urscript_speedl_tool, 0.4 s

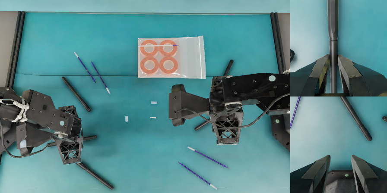R 191 653 150, 18 98 1, -1 -1 100, 26. L -212 787 112, -16 99 -2, -17 -1 98, 9. Camera 801, 0 95 30, 100 0 0

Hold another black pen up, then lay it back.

speedl(in_tool([0.000, 0.000, 0.000, 0.00, 0.00, 0.00]), a=5) # right
rq_move(147) # right
speedl(in_tool([0.004, 0.002, -0.105, -0.14, 0.02, -0.27]), a=5) # left
rq_move(255) # left
